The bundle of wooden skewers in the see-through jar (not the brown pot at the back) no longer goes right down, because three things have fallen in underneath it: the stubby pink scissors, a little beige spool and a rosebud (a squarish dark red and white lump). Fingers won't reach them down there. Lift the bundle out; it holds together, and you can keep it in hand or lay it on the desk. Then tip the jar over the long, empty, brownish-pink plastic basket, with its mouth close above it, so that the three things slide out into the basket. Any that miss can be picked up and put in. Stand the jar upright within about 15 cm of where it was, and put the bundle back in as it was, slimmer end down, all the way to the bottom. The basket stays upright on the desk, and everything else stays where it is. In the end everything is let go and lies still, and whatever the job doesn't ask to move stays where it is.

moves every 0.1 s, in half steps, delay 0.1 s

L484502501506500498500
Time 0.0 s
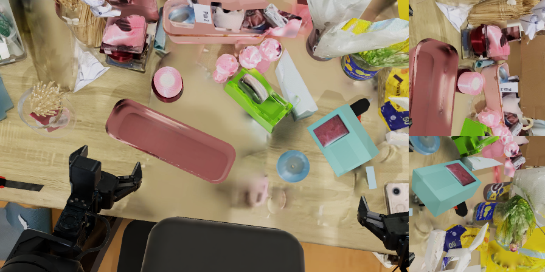C580 R592753269492558581599496513107e567695149 L454755288525557578595500470107e421696167

L470502502512498497500
L434514497520496496500e458472495
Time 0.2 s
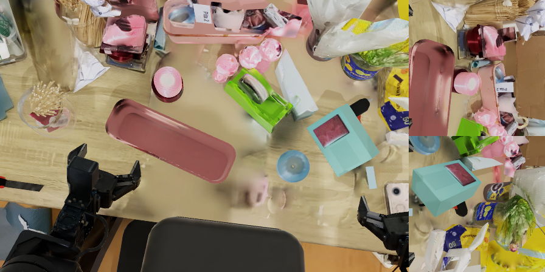C580 R592753269492558581599496513107e567695149 L452754289526554580595500469107e420695167

L411516497527494492500e448472502
L389528497530494496500
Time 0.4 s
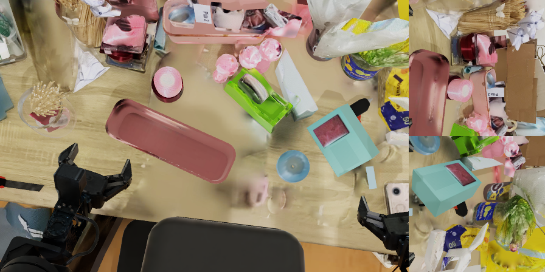C580 R592753269492558581599496513107e567695149 L446754290526544586596499471107e417693167

L390528503532494494500
L389528515534494493500e481536544
